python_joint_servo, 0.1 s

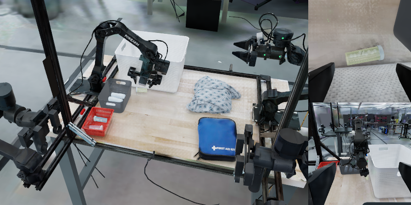R joints 0 22 45 -25 0 0, 9 -239 367, 4 100 -4, 100 -3 0, 80. L joints 5 103 67 -67 -11 89, 48 201 67, 19 23 -95, -7 97 22, 75. Camera -1148 -154 976, 75 18 -64, 24 -97 1
right.servo_j([0.003, 0.385, 0.778, -0.429, 0.002, -0.002])
right.gripper.move(0.080)
left.servo_j([0.087, 1.790, 1.177, -1.175, -0.200, 1.555])
left.gripper.move(0.075)

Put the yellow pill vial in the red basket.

left.servo_j([0.092, 1.794, 1.140, -1.126, -0.205, 1.575])
left.gripper.move(0.080)
